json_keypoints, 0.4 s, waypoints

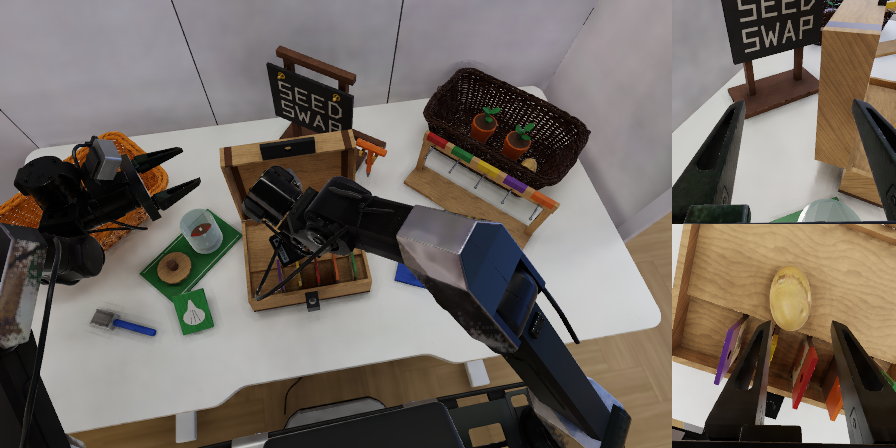R 354 8 115, 38 13 -91, 32 -95 0, 40. L 483 180 190, 39 -92 -6, -92 -39 0, 70. Camera 45 7 757, 46 -9 -89, -18 -98 0
{"right": {"points": [308.2, -7.9, 224.8, 344.8, 36.5, 115.3, 363.9, -20.3, 115.1]}, "left": {"points": [436.5, 290.5, 197.1, 441.9, 162.5, 190.2, 525.0, 198.0, 190.1]}}

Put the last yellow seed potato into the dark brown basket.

{"right": {"points": [307.3, -3.9, 223.9, 343.5, 40.3, 114.2, 363.1, -16.1, 114.2]}, "left": {"points": [436.5, 290.5, 197.1, 441.7, 162.5, 190.2, 525.3, 198.1, 190.1]}}
